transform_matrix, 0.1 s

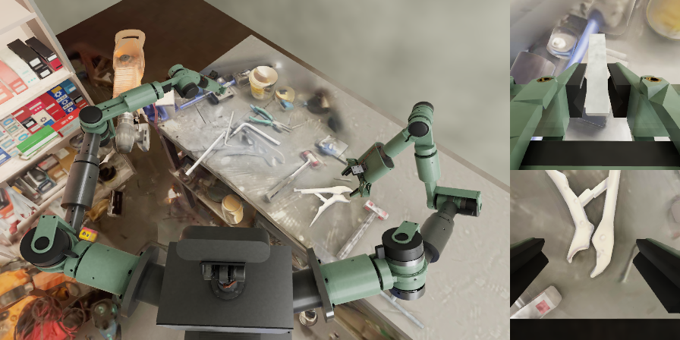R 350 -382 82, -7 33 -94, 97 23 0, 73. L 808 112 57, 54 -34 -77, -53 -85 0, 19. Camera -161 -46 1072, 49 0 -87, 3 -100 2
right matrix: -0.221 0.973 -0.074 0.350 0.916 0.233 0.326 -0.382 0.334 0.004 -0.943 0.082; gripper: 0.073
left matrix: 0.650 -0.531 0.543 0.808 -0.408 -0.847 -0.341 0.112 0.641 0.000 -0.768 0.057; gripper: 0.019

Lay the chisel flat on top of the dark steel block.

right matrix: -0.219 0.973 -0.074 0.350 0.917 0.231 0.325 -0.383 0.333 0.003 -0.943 0.082; gripper: 0.075
left matrix: 0.658 -0.528 0.537 0.810 -0.403 -0.849 -0.341 0.111 0.636 0.008 -0.772 0.048; gripper: 0.006
